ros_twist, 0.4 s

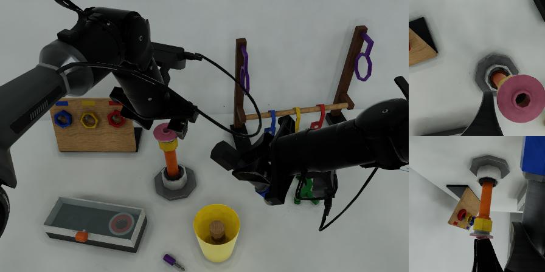R 358 -17 151, 29 72 -62, -95 27 -14, 22. L 441 112 169, 28 -12 -95, -39 -92 0, 60. Camera 10 33 579, 70 2 -71, -1 -100 -4

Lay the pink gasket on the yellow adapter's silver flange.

right_twist: {linear: {x: 0.000, y: 0.000, z: 0.000}, angular: {x: 0.00, y: 0.00, z: 0.00}}
right_gripper: {position: 0.000}
left_twist: {linear: {x: -0.006, y: 0.000, z: 0.021}, angular: {x: 0.00, y: 0.00, z: 0.00}}
left_gripper: {position: 0.062}
